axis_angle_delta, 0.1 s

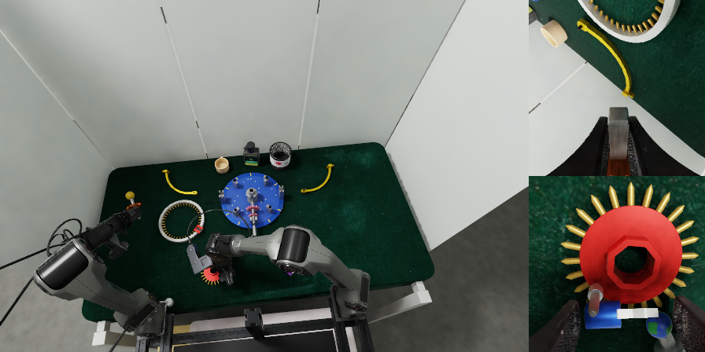R 142 94 26, 1 6 -100, 94 35 3, 67. L 319 379 137, 71 -42 -57, -9 74 -67, 12. Camera -141 -42 1051, 53 -3 -85, -8 -100 -1

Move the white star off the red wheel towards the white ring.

right position: -0.1 0.1 -0.1; rotation: 0.22 0.71 -0.67 0.3; gripper: 6.8
left position: 0.0 0.0 0.0; rotation: 0.58 -0.53 -0.61 0.1; gripper: 0.1
